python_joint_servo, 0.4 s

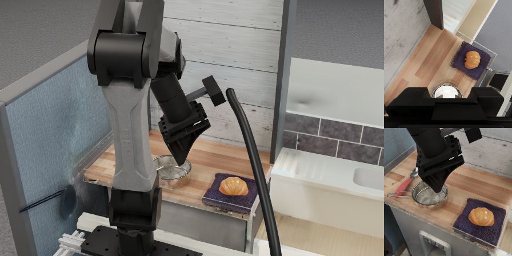R joints 12 86 54 -51 22 69, 254 27 56, 18 -35 -92, -85 -52 3, 32. Camera -602 -344 647, 81 32 -49, 37 -93 0
arm.servo_j([0.208, 1.504, 0.943, -0.895, 0.387, 1.197])
arm.gripper.move(0.032)

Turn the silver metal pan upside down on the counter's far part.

arm.servo_j([0.213, 1.495, 0.933, -0.882, 0.396, 1.206])
